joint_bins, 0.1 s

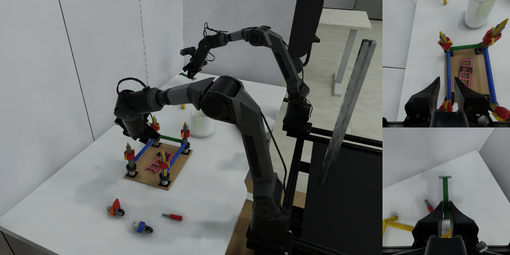R joints -7 126 -100 -12 40 22, 533 -418 61, 46 -20 -87, -41 -91 -1, 11. L joints 2 108 -85 -34 61 107, 422 214 108, 21 -48 -85, -98 -5 -21, 31. Camera -31 842 643, 34 -77 -55, -91 -41 0

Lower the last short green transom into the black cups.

133 125 133 128 118 137 0 127 128 125 126 130 117 83
